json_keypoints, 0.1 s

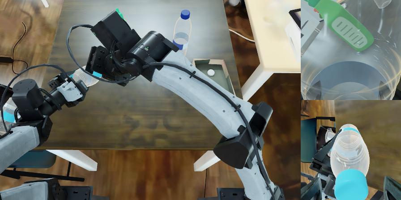R 328 159 245, 28 62 -74, -1 -76 -64, 68. L 366 248 143, 82 -51 -26, -54 -53 -65, 60. Camera -3 7 749, 43 1 -90, 1 -100 -1
{"right": {"points": [294.5, 85.4, 333.7, 329.0, 192.9, 273.7, 327.8, 125.6, 217.0]}, "left": {"points": [268.0, 309.4, 174.2, 344.7, 227.1, 116.5, 387.8, 269.4, 168.7]}}

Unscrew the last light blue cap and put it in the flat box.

{"right": {"points": [295.2, 85.8, 335.2, 328.5, 194.6, 276.8, 327.7, 127.9, 218.9]}, "left": {"points": [269.5, 309.4, 176.4, 349.2, 229.7, 122.4, 386.7, 266.9, 168.1]}}
